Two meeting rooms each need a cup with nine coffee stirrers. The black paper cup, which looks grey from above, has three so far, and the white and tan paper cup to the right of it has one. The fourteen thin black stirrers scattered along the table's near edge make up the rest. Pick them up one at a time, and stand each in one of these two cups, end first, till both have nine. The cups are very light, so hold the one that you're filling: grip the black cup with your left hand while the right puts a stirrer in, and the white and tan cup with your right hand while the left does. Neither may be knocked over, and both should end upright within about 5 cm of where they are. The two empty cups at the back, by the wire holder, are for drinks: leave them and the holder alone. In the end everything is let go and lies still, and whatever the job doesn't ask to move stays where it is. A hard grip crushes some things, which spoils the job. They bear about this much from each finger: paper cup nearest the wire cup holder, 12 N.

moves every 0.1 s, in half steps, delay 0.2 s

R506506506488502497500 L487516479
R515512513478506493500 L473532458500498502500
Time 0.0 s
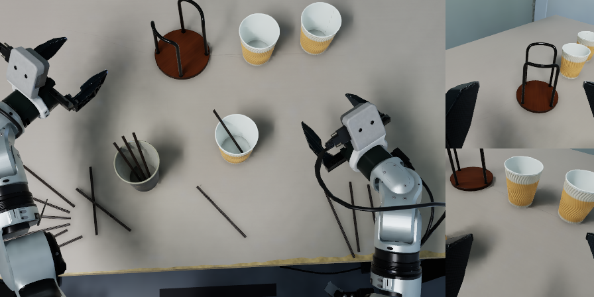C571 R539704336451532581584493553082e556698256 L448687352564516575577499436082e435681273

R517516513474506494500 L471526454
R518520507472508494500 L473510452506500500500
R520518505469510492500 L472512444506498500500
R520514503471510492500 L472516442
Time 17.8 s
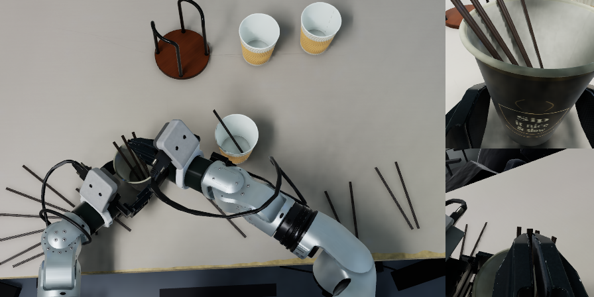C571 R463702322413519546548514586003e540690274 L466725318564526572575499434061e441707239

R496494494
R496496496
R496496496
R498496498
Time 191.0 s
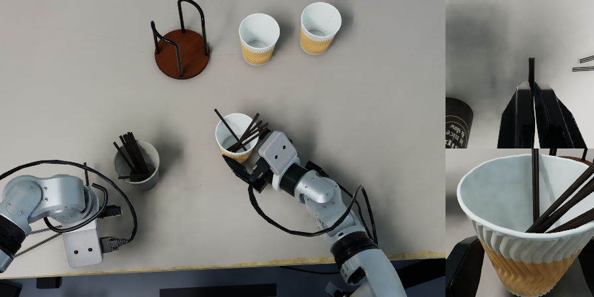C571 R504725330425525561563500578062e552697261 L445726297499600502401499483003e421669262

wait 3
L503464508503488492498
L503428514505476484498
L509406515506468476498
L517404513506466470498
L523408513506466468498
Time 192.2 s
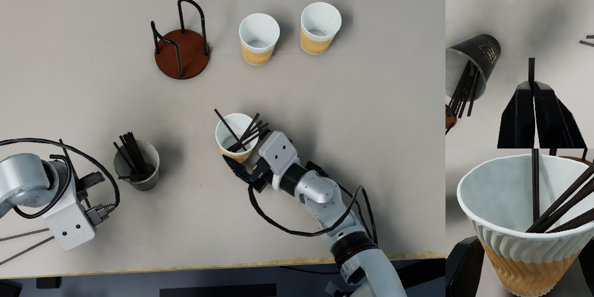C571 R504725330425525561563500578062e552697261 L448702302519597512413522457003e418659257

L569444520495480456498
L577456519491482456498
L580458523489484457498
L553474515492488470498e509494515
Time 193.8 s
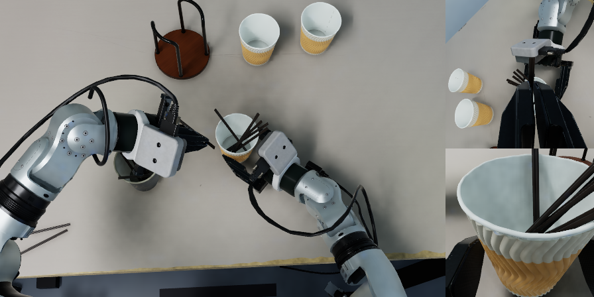C571 R504725330425525561563500578062e552697261 L495680314585552508475554420003e430664273

L561500520470486468498
L559506520468486470499
L548528523466482474499
L538544526465480478499
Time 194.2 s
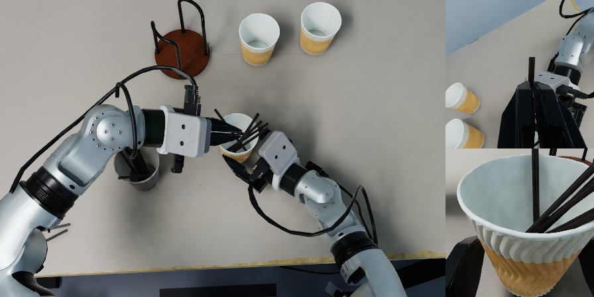C571 R504725330425525561563500578062e552697261 L507680317593536508491542410003e435668276

L514560531469478490499
L500564532474478498499
L490564531478478501499
L493556520482484501499
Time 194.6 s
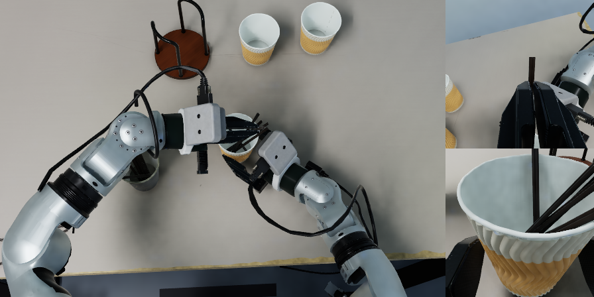C571 R504725330425525561563500578062e552697261 L512688322595528513507524403003e440675278

L497548514486488503499
L499538508490492503499
L500532506492492503498
L502528504494494502498
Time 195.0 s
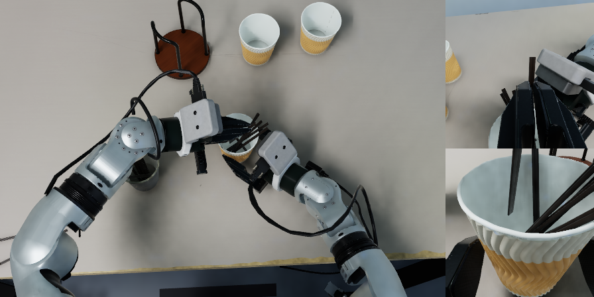C571 R504725330425525561563500578062e552697261 L510698326593531520517514402003e442678277

L504522502494496502498
L504520500
L504520500496498502498
L504520500496498502498
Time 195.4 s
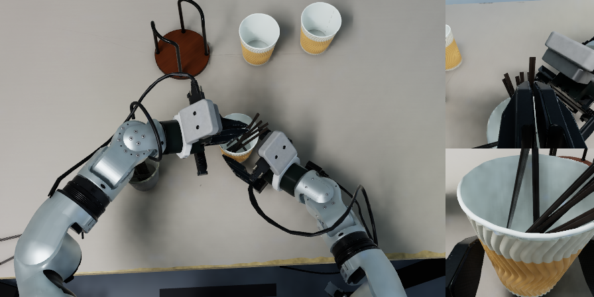C571 R504725330425525561563500578062e552697261 L509702327592533523521510403003e442680277

L506518500496498502498
L506512498
L506508496
L506504496
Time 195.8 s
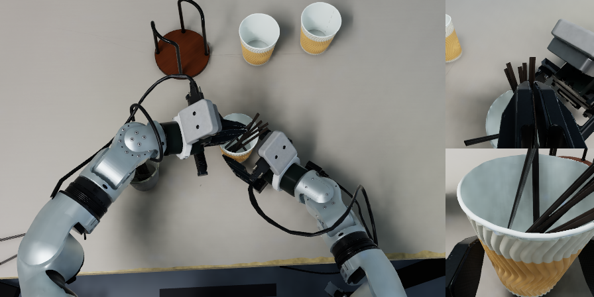C571 R504725330425525561563500578062e552697261 L508704328591534525523508403003e443681277

L506504496
L506504496
L508502494
L506502496
L504500496
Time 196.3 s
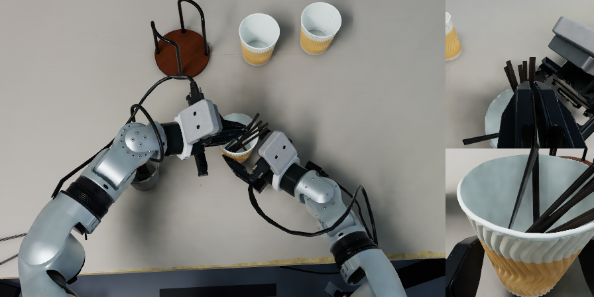C571 R504725330425525561563500578062e552697261 L509705328591534525524507403003e443681277

hold
hold
hold
hold
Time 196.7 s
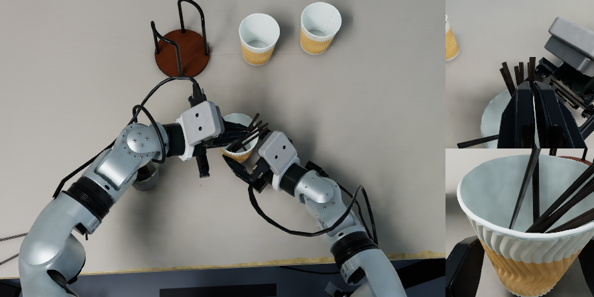C571 R504725330425525561563500578062e552697261 L509705327591534524523508403003e444681277

L500500500500500500531
L500500500500500500531
L500500500500500500521
hold
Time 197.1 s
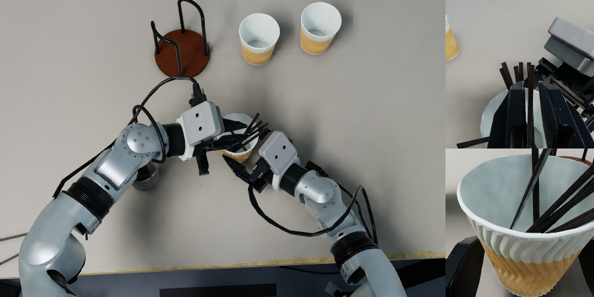C571 R504725330425525561563500578062e552697261 L509705327591534524523508403020e443681277

hold
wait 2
L458478507501498510500
L419454513501496520500
L404448508497496522500
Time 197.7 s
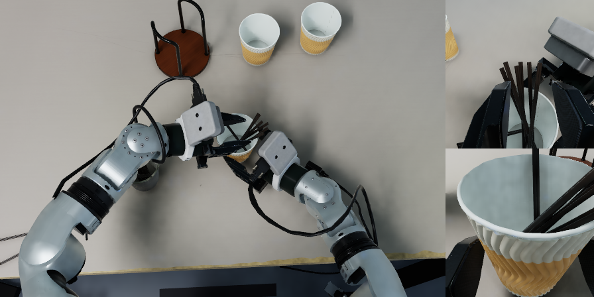C571 R504725330425525561563500578062e552697261 L508705327590535524523508403032e442680277

L424458495495498516500
L427468493495496514500
L450476495497496510500
L449478491497496510500
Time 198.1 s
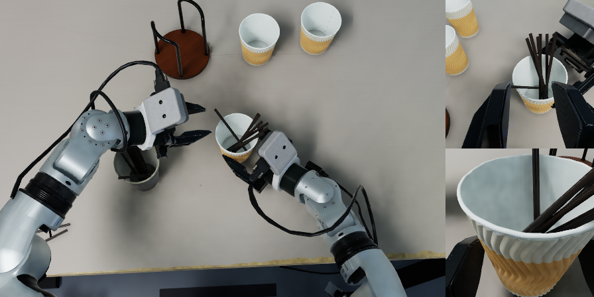C571 R504725330425525561563500578062e552697261 L492699329584548527525511404032e434672275

L441480488495496512500
L421478487495492516500
L447484489497494510500
L449492483495494510500
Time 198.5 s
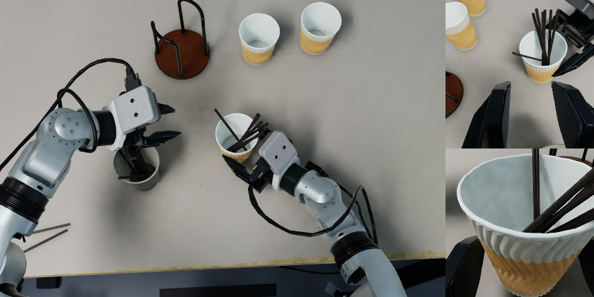C571 R504725330425525561563500578062e552697261 L480696327578556529528511404032e428667271

L440494478493492514500
L422496475491490519500
L447496479495494512500
L449504479495492514500
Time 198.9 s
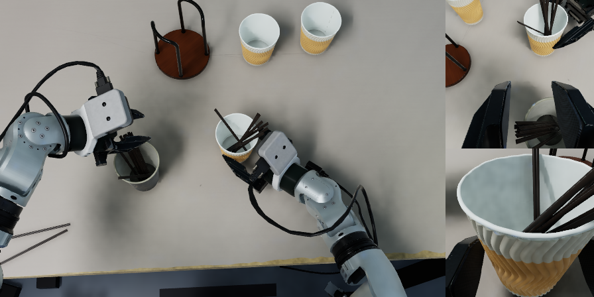C571 R504725330425525561563500578062e552697261 L469694324571563530531510406032e424663266

L440510474491490517500
L424518467487486523500
L444516473491490517500
L450528471489492517500
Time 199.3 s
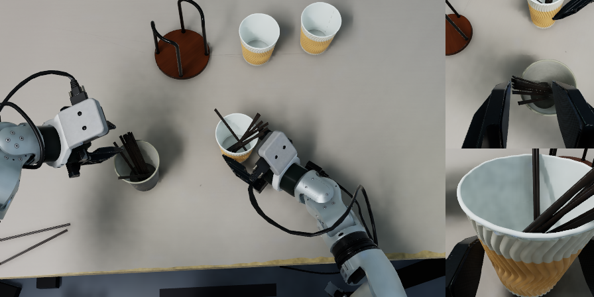C571 R504725330425525561563500578062e552697261 L459695320563571531535510407032e420660261

L448538467487492517500
L435546462485488521500
L454534473489492517500
L460540470487492517500
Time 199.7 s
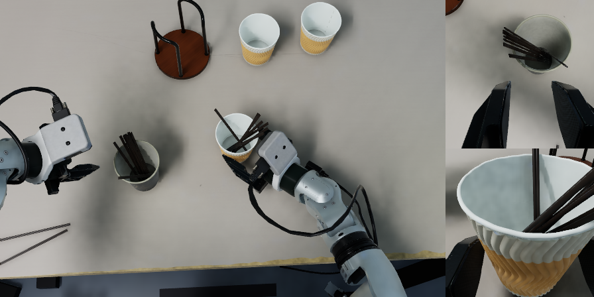C571 R504725330425525561563500578062e552697261 L450699314553579529539507408032e418658256

L458550467485492517500
L447560459483490521500
L462544470489492517500
L462544468489492517500
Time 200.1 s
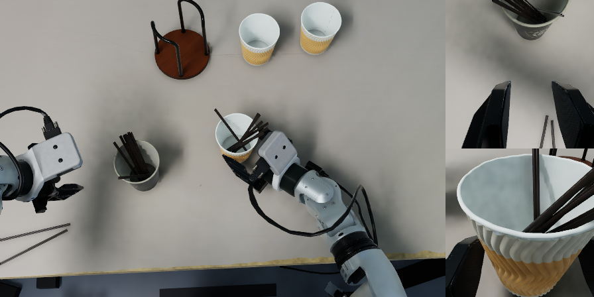C571 R504725330425525561563500578062e552697261 L443707308544587524541504409032e417657253

L460550462487492519500
L453558455485492521500
L464544466487494517500
L468536470489494513500
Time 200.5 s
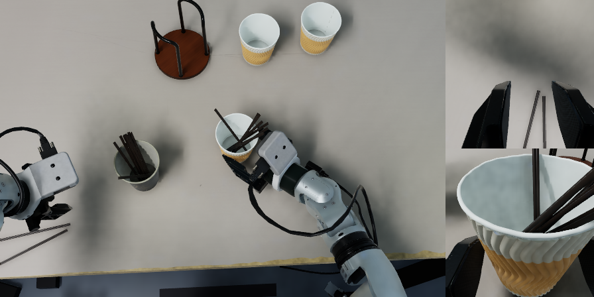C571 R504725330425525561563500578062e552697261 L437715301534592518544501410032e416657251

L468532472491494513500
L470532470491494511500
L474526476493496510500
L477522479495496508500
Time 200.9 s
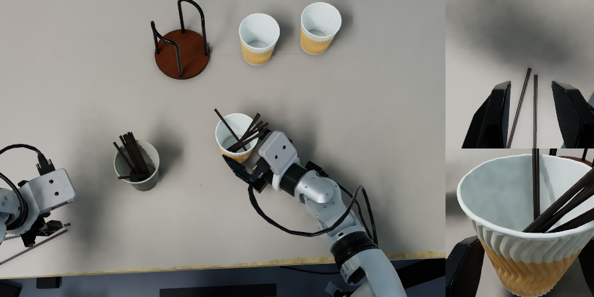C571 R504725330425525561563500578062e552697261 L433721296527595513546499411032e415658249

L479518483495496508500
L479516485495496508500
L481514487497496508500
L483516485494496506500
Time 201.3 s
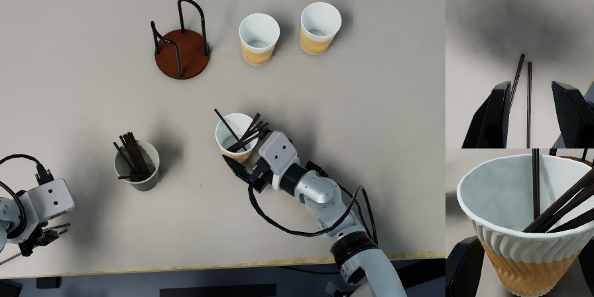C571 R504725330425525561563500578062e552697261 L430724293523597511547498412032e415658249

L483516483494496506500
L483512487496496504500
L487508491
L490504495
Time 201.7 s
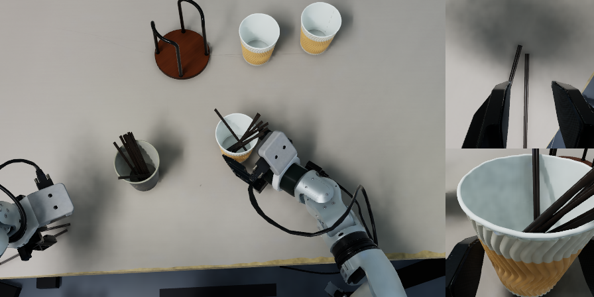C571 R504725330425525561563500578062e552697261 L429726291521597509547498412032e415658248

L490504497
L490504497
L492502497
L494502498
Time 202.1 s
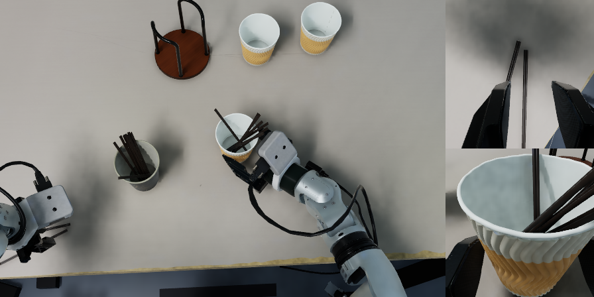C571 R504725330425525561563500578062e552697261 L428726290520598509548498412032e415658248

hold
hold
hold
hold
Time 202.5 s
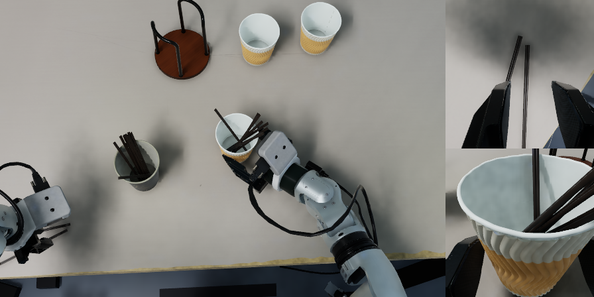C571 R504725330425525561563500578062e552697261 L427726290519598509548498412032e415658248

L500514502500502500481
L500524504500502500481
L498528504500504500489
L498518504
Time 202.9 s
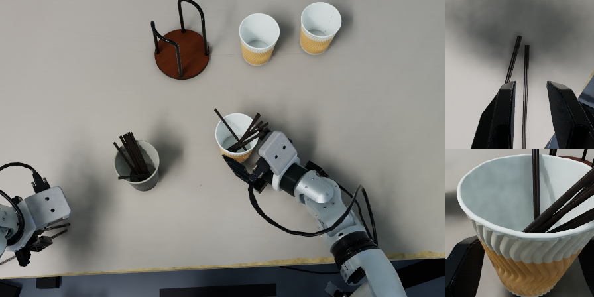C571 R504725330425525561563500578062e552697261 L428728290520598508548497412019e415659248

L498514504
L500514502
L500516502
L500516500
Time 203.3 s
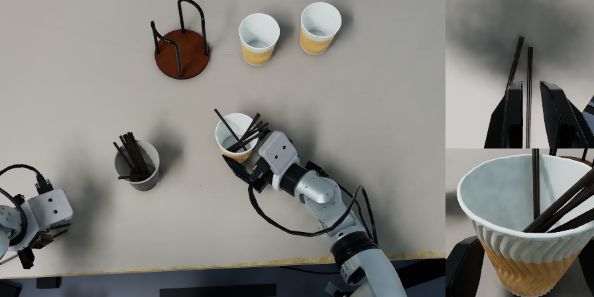C571 R504725330425525561563500578062e552697261 L427731291520598508547497412014e415661250

L500516502
L500512502
L500506502
hold
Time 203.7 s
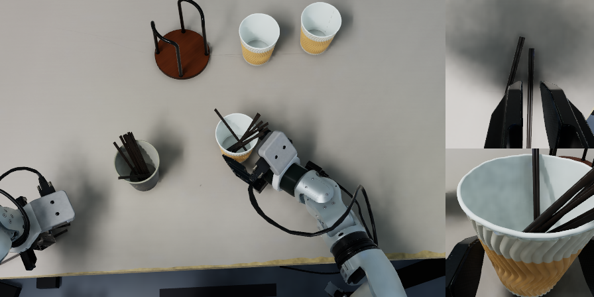C571 R504725330425525561563500578062e552697261 L427734290520598508547497412014e415662250

hold
hold
L502504500500500500487
L502506500500500500487
